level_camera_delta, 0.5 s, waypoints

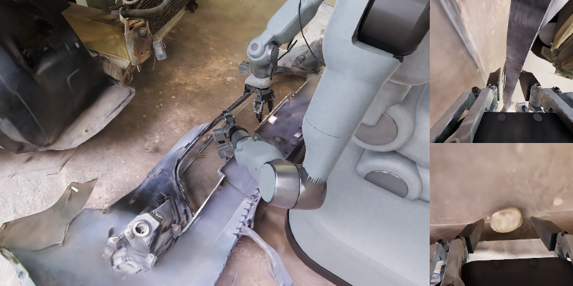R 210 932 928, 17 98 -13, 61 0 79, 76. L 41 880 885, -24 33 91, -32 -91 25, 27. Camera 954, 0 76 64, 100 0 0

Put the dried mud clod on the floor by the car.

R501509498500500500499 L499493503502500501473
